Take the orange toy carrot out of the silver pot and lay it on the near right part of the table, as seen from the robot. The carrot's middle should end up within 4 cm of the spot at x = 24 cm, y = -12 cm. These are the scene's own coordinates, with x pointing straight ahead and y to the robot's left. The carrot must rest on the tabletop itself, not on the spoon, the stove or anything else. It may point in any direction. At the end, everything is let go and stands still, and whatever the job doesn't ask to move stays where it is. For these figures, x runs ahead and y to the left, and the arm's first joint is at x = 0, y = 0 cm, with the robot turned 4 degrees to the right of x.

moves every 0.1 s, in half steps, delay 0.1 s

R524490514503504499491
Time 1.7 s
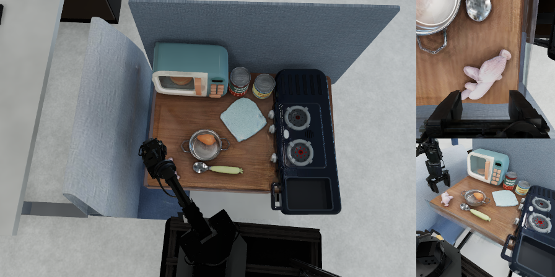C574 R461725295498600497495497400056

R544476533510506498491
R546476534510508498494
R549478536510506498500
R558482540510506498500
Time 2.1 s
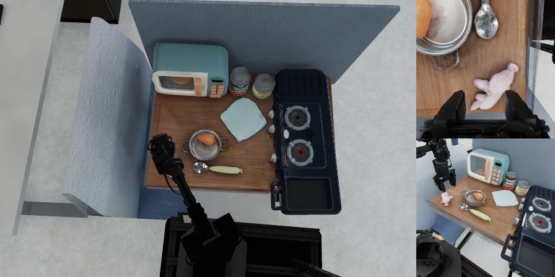C574 R467724298498600499490498400048

R562482542510508498500
R564486547512510499500
R562494546510508498500
R558498544511508496500
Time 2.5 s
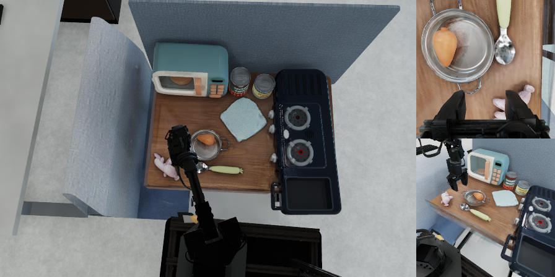C574 R480722305499600502485502401048

R541500534508506497500
R529510523505502498500
R527516522505502498500
R523516520505502498500
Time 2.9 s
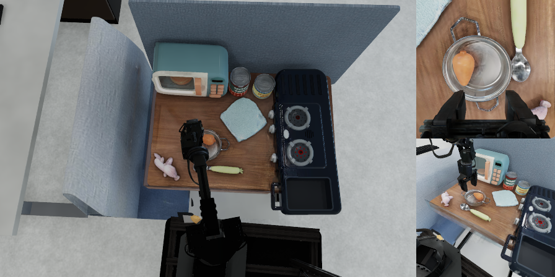C574 R487723309500600505481505402048

R521516517
R517514515504500497500
R515510514
R513508513505500498500
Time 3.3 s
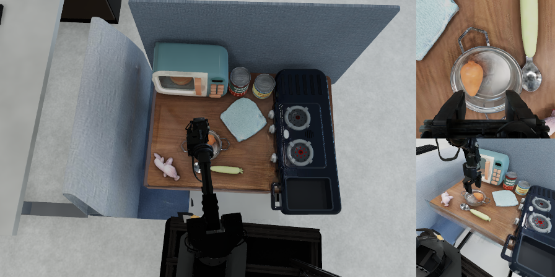C574 R491725312500600507479507402048

R513508513
R512508512
R511508510
R507504508
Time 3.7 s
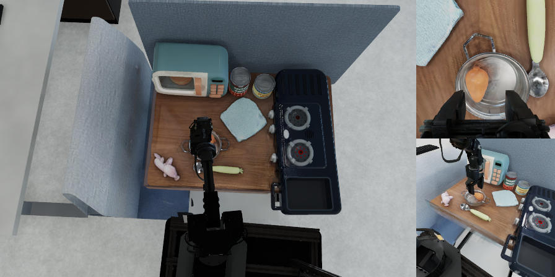C574 R493727313501600508478508403048

R504502506
R501500507
R501500507
R501500507
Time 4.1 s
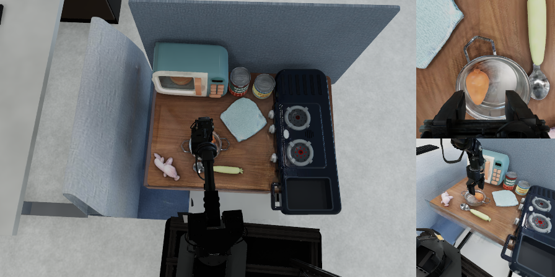C574 R494727313501600508478508403048

R500500504
R500498504
hold
hold
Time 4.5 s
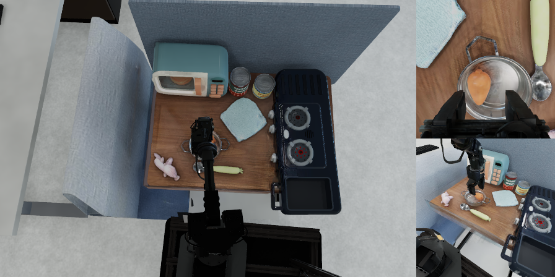C574 R494727314501600509479509403048

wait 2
R502516501500504500500
R506532501500506500500
R505536498
R502532496
R500520496
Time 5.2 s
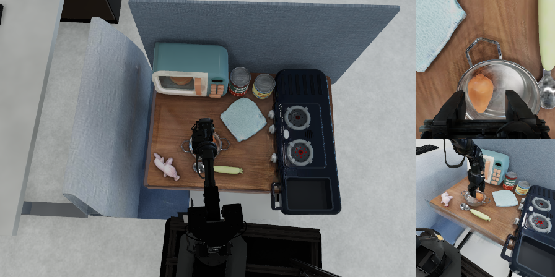C574 R494732315501600510478510403048

R498516495
R497518492
R495518491498500499500
R498512495
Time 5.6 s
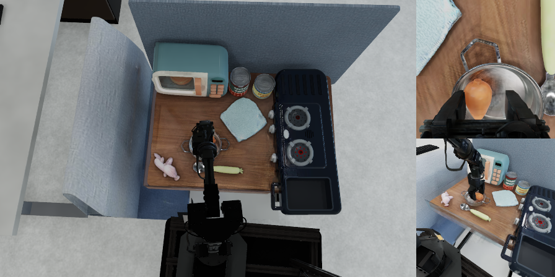C574 R495735314502600510478510403048

R496510494
R493514492500500500500
R494516490
R492510494
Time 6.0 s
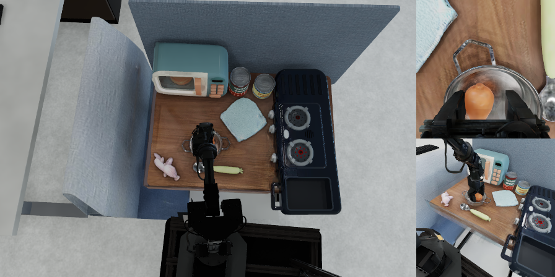C574 R495737314502599510478510403048

R493506496497500501471
R495502497499498502471
R497502496500500500482
R497500496500502500487
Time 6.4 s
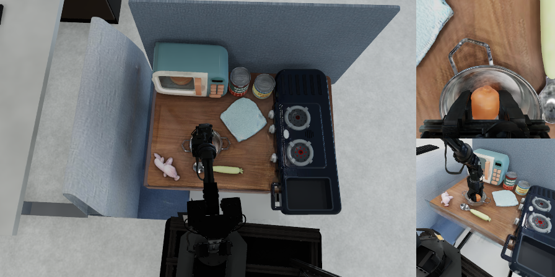C574 R494738313502600510478510403032

R496502496499500502487
R496502498500500500487
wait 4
R504464500
R512430504502502501490
R537410494501510503490
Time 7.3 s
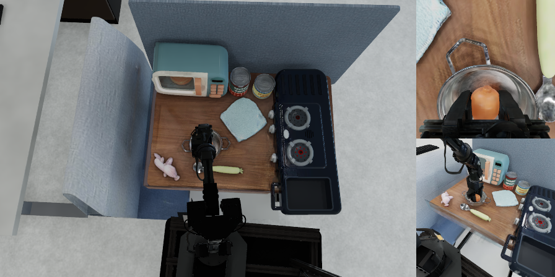C574 R494737312502600507478508403032

R561404485503516504490
R575436475500520504490
R577466471498518504490
R575484466495516502490
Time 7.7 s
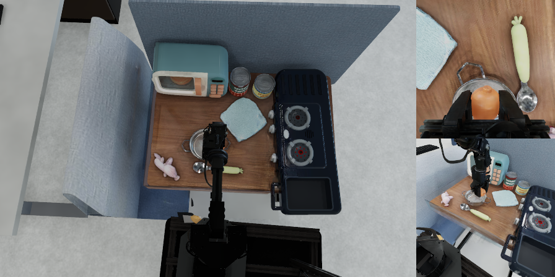C574 R502724308501600506472506404032

R549488477497512501490
R548496479499514502490
R562502477499514502490
R577506471497516501490
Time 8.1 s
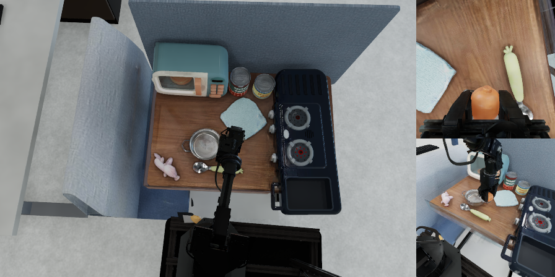C574 R514723303501600503465503406032

R572516471497518501490
R566528470496518503490
R557530475496514503490
R546526480496512503490
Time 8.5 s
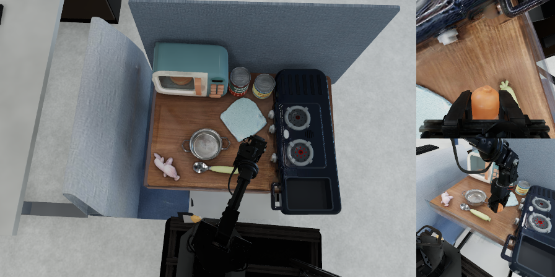C574 R526727298500600501457501410032

R530524488499508502490
R521526493
R514526494
R513522495
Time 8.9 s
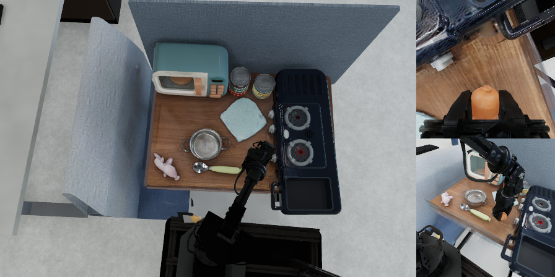C574 R531732295499600500454499411032

R513516495
R513514497
R513514497
R511514496
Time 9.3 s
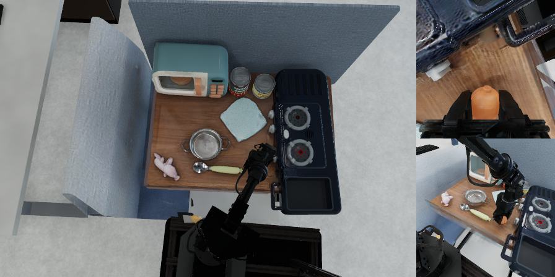C574 R532736295499600500454499411032

R511512496
R510508498
R507502499
R507500499
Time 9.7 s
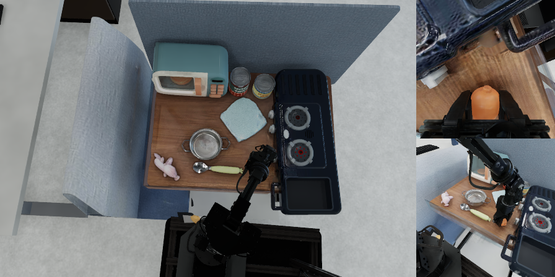C574 R533738294499600499454499411032

R507498499
R507498499
R508498502
R506498501
hold
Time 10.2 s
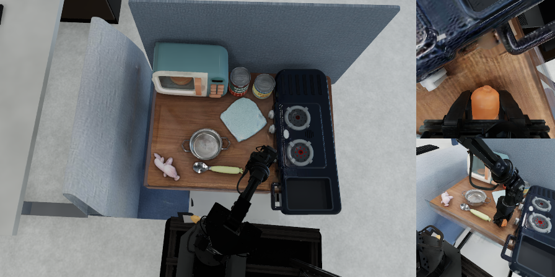C574 R533738294498600499453499412032

hold
hold
hold
R498500499500500500515
R498502499500500500515
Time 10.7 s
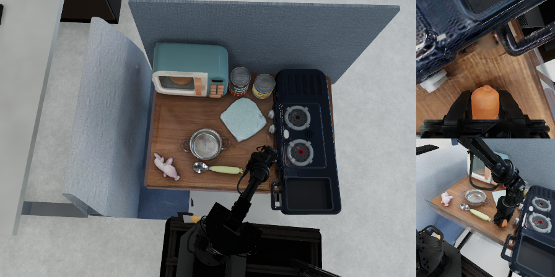C574 R533738294498600499453499412033

R502480501500500500512
R503458504501500498500
R501436498
R503414499
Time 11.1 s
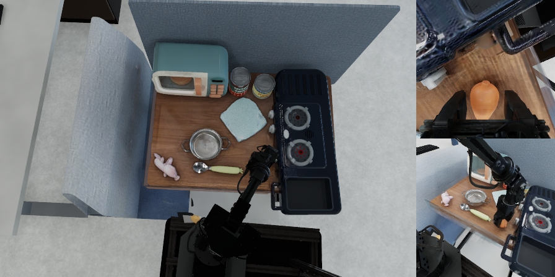C574 R533735294497600498453497412046

R503410499
R502412501
R500446500
R501478498
